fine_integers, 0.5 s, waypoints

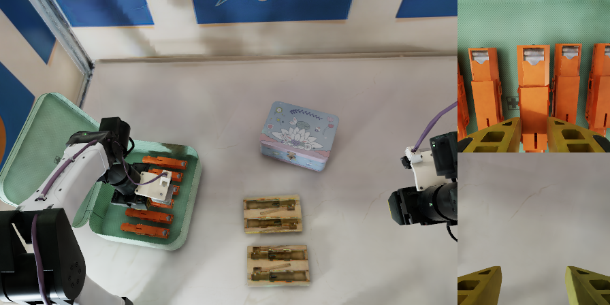R 247 -270 168, 27 6 -96, 19 -98 -1, 45. L 290 297 58, -5 -18 -98, -99 13 3, 18. Camera 11 7 856, 45 11 -89, 5 -99 -10
24673,-27012,16817,-30596,-2979,-4350,4510,28953,29652,5834,19665,-22312,1552,1777

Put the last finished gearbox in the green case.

24674,-27012,16811,-30574,-3188,-4426,4500,29690,29739,4423,19660,-22531,1598,416
